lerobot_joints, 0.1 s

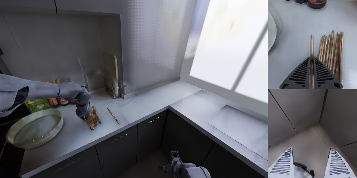R joints -67 0 -1 -101 -1 -55 1, 436 -224 -216, 49 1 -87, 2 -100 0, 118. L joints -39 43 123 -68 -158 7 50, 673 406 17, 32 28 -90, 68 -74 1, 10. Base. Camera 45 24 641, 87 -1 -49, 0 -100 1
{"right_j1.pos": -66.7, "right_j2.pos": -0.1, "right_j3.pos": -0.7, "right_j4.pos": -101.0, "right_j5.pos": -0.8, "right_j6.pos": -55.2, "right_j7.pos": 0.7, "right_grip.pos": 99, "left_j1.pos": -39.0, "left_j2.pos": 43.5, "left_j3.pos": 122.6, "left_j4.pos": -67.8, "left_j5.pos": -157.9, "left_j6.pos": 7.2, "left_j7.pos": 50.1, "left_grip.pos": 8, "forward.pos": 0.0, "left.pos": 0.0, "turn_left.pos": 0.0}

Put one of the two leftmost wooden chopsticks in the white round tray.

{"right_j1.pos": -66.7, "right_j2.pos": -0.1, "right_j3.pos": -0.7, "right_j4.pos": -101.0, "right_j5.pos": -0.8, "right_j6.pos": -55.2, "right_j7.pos": 0.7, "right_grip.pos": 99, "left_j1.pos": -39.0, "left_j2.pos": 43.0, "left_j3.pos": 122.6, "left_j4.pos": -67.0, "left_j5.pos": -157.9, "left_j6.pos": 7.5, "left_j7.pos": 50.4, "left_grip.pos": 0, "forward.pos": 0.0, "left.pos": 0.0, "turn_left.pos": 0.0}
